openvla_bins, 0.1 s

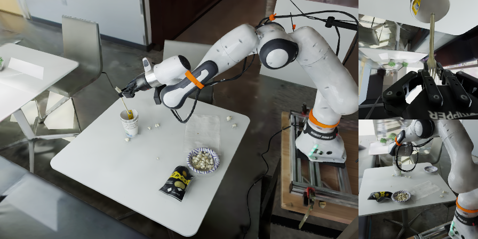R -259 -120 1224, -82 32 48, -16 67 -73, 23. Camera 997, 0 -74 -67

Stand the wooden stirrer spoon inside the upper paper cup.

128 134 132 128 128 128 0
